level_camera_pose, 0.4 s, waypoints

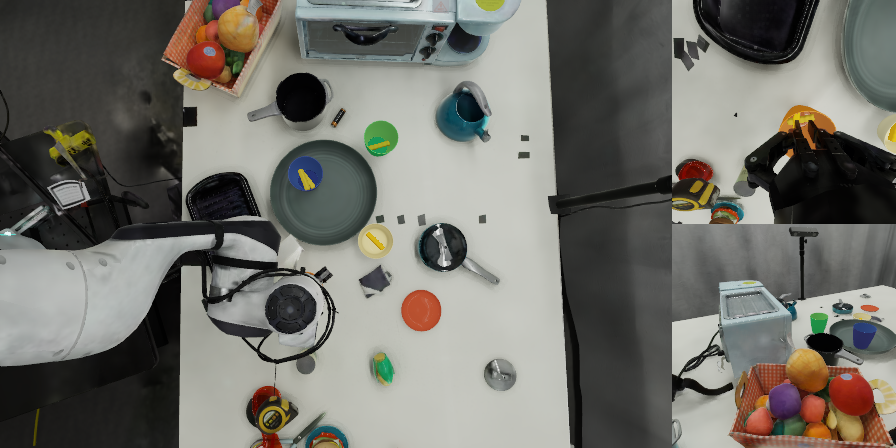R -61 889 -82, 0 100 -1, 76 0 65, 19. Camera 938, 0 100 7, 100 0 0
R485722229500600499576500565019

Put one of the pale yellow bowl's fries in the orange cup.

R485710230499600498575502566019
